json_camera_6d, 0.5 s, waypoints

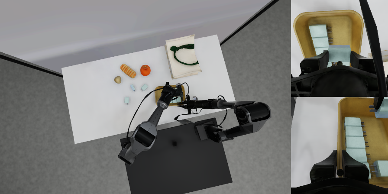R 264 62 828, -78 8 62, -9 -100 1, 8. L 160 -28 784, 15 -2 99, -4 -100 -1, 47. Camera 895, -1 -6 -100
{"right": {"position": [0.264, 0.062, 0.828], "rotation": [-0.613, 0.046, -0.788, -0.089, -0.996, 0.012], "gripper": 0.008}, "left": {"position": [0.160, -0.028, 0.784], "rotation": [-0.989, 0.040, 0.146, -0.041, -0.999, -0.009], "gripper": 0.047}}

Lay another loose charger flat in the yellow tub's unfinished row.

{"right": {"position": [0.264, 0.062, 0.828], "rotation": [-0.614, 0.046, -0.788, -0.090, -0.996, 0.012], "gripper": 0.002}, "left": {"position": [0.209, -0.039, 0.813], "rotation": [-0.987, 0.082, 0.137, -0.088, -0.996, -0.032], "gripper": 0.041}}
